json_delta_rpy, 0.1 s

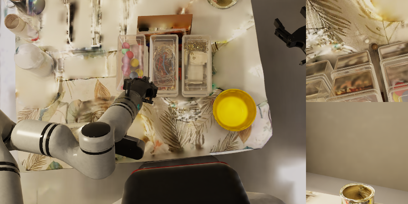R 419 -321 212, 92 27 -29, 29 -96 1, 64. L 330 51 144, 53 -21 -82, 38 93 1, 4. Camera 147 -17 866, 17 7 -98, -10 -99 -9

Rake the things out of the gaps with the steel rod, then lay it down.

{"left": {"position": {"x": -4.4, "y": 2.1, "z": -0.1}, "rotation": {"roll": 0.5, "pitch": -0.3, "yaw": 0.4}, "grip": 0.00}}
